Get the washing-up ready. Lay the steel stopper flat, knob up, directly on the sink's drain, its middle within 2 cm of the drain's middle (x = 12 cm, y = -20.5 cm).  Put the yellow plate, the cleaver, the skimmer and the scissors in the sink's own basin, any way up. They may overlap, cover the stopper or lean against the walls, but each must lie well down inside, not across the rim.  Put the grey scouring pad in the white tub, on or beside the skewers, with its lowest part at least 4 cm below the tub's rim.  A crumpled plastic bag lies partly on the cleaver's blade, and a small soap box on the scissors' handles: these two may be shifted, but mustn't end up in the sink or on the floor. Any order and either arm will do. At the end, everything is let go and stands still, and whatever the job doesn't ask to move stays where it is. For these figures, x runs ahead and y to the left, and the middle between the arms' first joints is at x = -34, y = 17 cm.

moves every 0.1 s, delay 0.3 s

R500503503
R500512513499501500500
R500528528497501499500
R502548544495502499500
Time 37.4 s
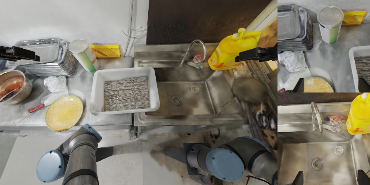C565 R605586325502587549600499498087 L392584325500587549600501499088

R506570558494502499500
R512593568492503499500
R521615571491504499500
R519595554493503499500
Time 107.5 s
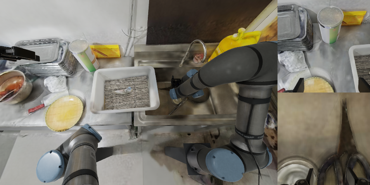C565 R582738364485599505505496600057 L392584325500587549600501499088

R583437494499515501500
R609416479499521501500
R585435481500516501500
R609413461499522501500
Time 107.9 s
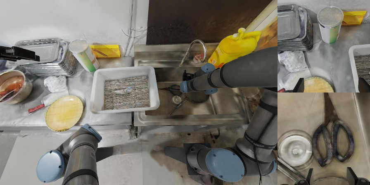C565 R604722365486599506521497598057 L392584325500587549600501499088

R584432466500516501500
R603412443499521501500
R578432453500516501500
R591417430499521501500
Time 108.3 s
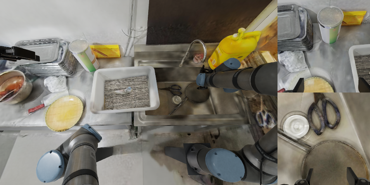C565 R628704360486599508536498593057 L392584325500587549600501499088

R567437444500516501500
R573425424500519501500
R570422413500520501500
R554437428500516501500
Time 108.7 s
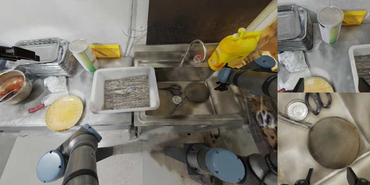C565 R647688349487599509549499587057 L392584325500587549600501499088

R546441428500515501500
R533455443500512501500
R522469460500508501500
R513480475500505500500
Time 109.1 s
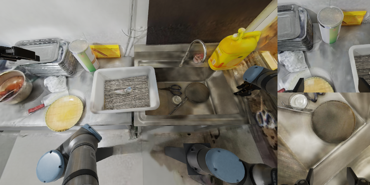C565 R664670331487599511563500578057 L392584325500587549600501499088

R507489487
R504494494
R503497498
R502499499
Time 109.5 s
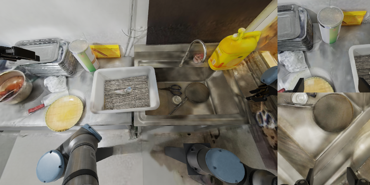C565 R671660318487598512570500572057 L392584325500587549600501499088

hold
hold
hold
hold
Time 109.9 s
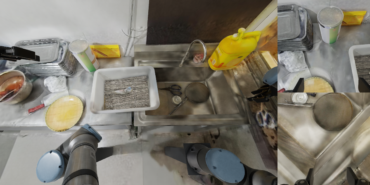C565 R672659316488599512571500571057 L392584325500587549600501499088

L494505501499500499500
L479520502495498497500
L455544503490496492500
L429572499484494486500
L406600490480492480500
L422585489483494482500
L414602475482493477500
L438577478488495482500
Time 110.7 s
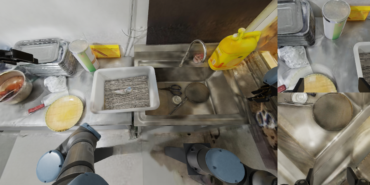C565 R672659317488599512570500571057 L383593326503591542600495502088

L431596463487493476500
L429613447487492470500
L443594453490493474500
L446606439492491469500
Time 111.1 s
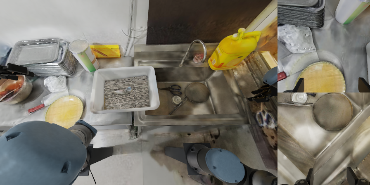C565 R672659317488599512570500571057 L363616322517594529597479510088

L457609429495490465500
L469587441497492471500
L479588435500491468500
L489583436503491468500
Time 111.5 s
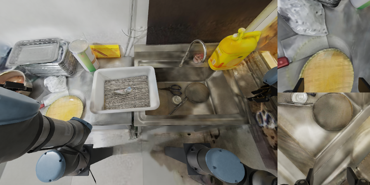C565 R672659317488599512570500571057 L349637313534591523591462517088

L497579437505490468500
L503568444507490471500
L506551457506492478500
L506533472505494485500
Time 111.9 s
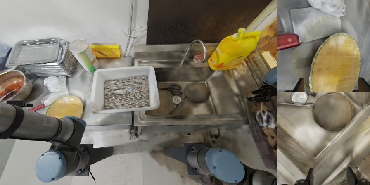C565 R672659317488599512570500571057 L340662295557578525574438525088

L505519484503497491500
L503510491502498495500
L502505496
L501502498
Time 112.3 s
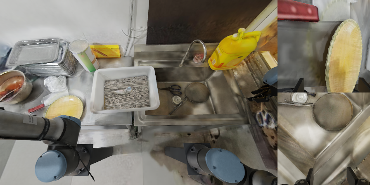C565 R672659317488599512570500571057 L341676284570564532558423527088

hold
hold
hold
hold
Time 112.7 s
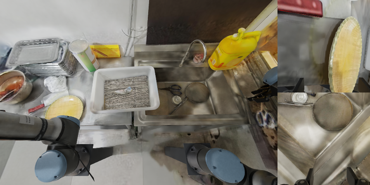C565 R672659317488599512570500571057 L341677283571562534556421526088

L503503502500500500481
L506505505500500500481
L509507507500500500462
L510509509500500500462
L511509509500500500460
L512510510500500500465
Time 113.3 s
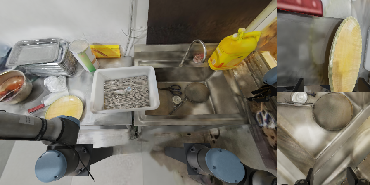C565 R672659317488599512570500571057 L342678283571561534555421526082

L513511509500500500472
L513511509500500500479
L510509507500500500490
L510509506499500500488
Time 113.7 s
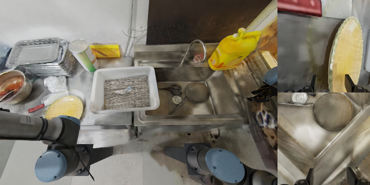C565 R672659317488599512570500571057 L344680285571561534555421526050

L509508505499500500493
L509508505499501501493
L507506504500501501472
L505504503500501501477
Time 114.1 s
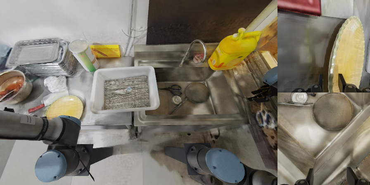C565 R672659317488599512570500571057 L347682287571561535555421526029

L503502502500500500478
L501501501500500500478
L501500500500500500490
L500500500500500500490
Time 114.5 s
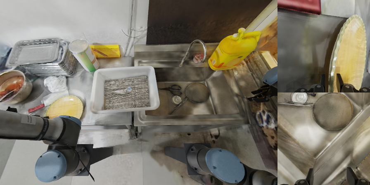C565 R672659317488599512570500571057 L349684288571561534555421527017

L500500500500500500490
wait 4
L499495500
L498489499
L497483499
L495478498
L494478498
L495483498
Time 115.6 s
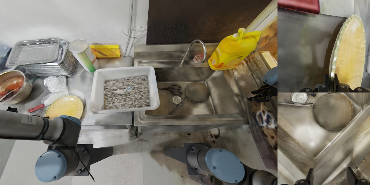C565 R672659317488599512570500571057 L349683288572561534555421527011

L496488498
L498493499
L498496499
L499497499
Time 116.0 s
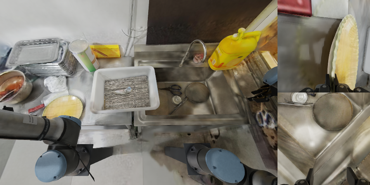C565 R672659317488599512570500571057 L348678287572561534555421527009

L499498499
hold
hold
hold
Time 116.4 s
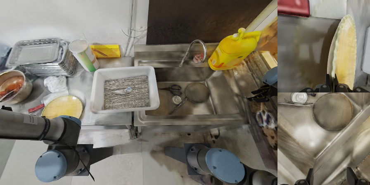C565 R672659317488599512570500571057 L348677287571561534555421527008

L499497502500502502493
L500490508500508504493
L502478518501518508493
L506463530502529512493
L513446542504541516493
L523429554506550519493
L535413563507558521493
L550399568509564522493
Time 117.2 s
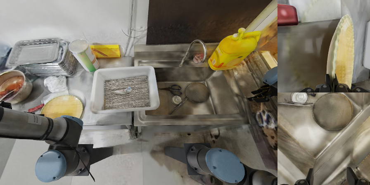C565 R672659317488599512570500571057 L348674289571564528561423521008

L544418553507551517493
L556411551508553517493
L566406546509553517493
L555425534508542513493
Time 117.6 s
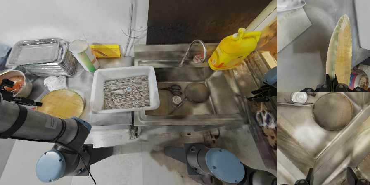C565 R672659317488599512570500571057 L353657302566575501574434488007

L565418530509544513493
L569417523509544513493
L573416518509544512493
L569423512508540511493
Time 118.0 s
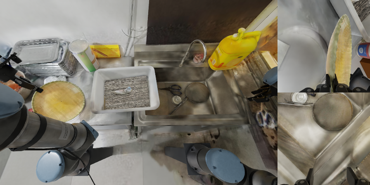C565 R672659317488599512570500571057 L368633316548585479568449448007

L555439506506532508493
L537459503504521505493
L522476501503513503493
L512488500502507502493
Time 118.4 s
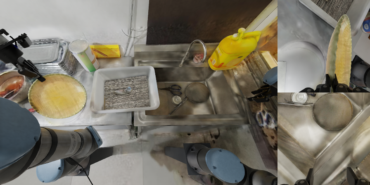C565 R672659317488599512570500571057 L384613320531591472550459423007

L506494500501503501493
L503498500
L502499500
hold
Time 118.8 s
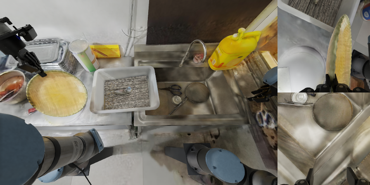C565 R672659317488599512570500571057 L391606321523593470540463416007

hold
L503499504500501500493
L507497513501505500493
L516493528503510501493
L527489545505516501493
L543485563507523502493
L562482579509529502493
